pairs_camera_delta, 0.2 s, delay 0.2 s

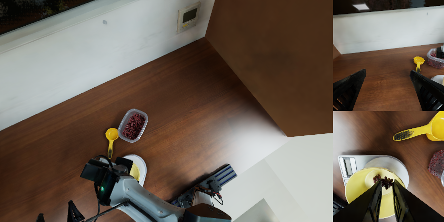R -192 257 585, -20 25 95, 27 -92 30, 19. L -384 351 459, -41 -83 38, 91 -35 20, 96. Camera 718, 0 -30 -95

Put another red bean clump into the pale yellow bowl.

R: position x=+6 y=+2 z=+5 rotation rx=+0.4 ry=+0.5 rz=-0.1 grip=-2 | L: position x=+0 y=+0 z=+0 rotation rx=+0.0 ry=+0.0 rz=+0.1 grip=+1
